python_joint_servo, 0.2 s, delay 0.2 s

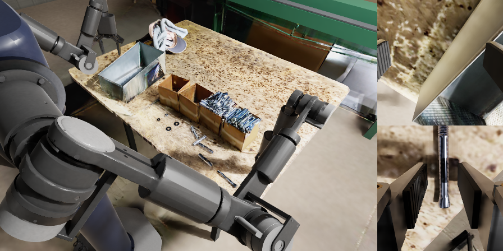R joints -51 55 77 -81 39 114 -37, 536 -480 22, 0 0 -100, 68 -73 0, 27. L joints -130 -104 88 -104 22 145 -33, 456 425 134, -4 1 -100, 68 -73 -4, 75. Camera 9 -657 766, 46 52 -72, 75 -67 0
right.servo_j([-0.896, 0.964, 1.348, -1.413, 0.677, 1.989, -0.648])
right.gripper.move(0.027)
left.servo_j([-2.273, -1.822, 1.528, -1.809, 0.388, 2.529, -0.573])
left.gripper.move(0.075)

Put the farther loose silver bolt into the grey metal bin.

right.servo_j([-0.915, 0.953, 1.353, -1.425, 0.685, 1.979, -0.655])
right.gripper.move(0.000)
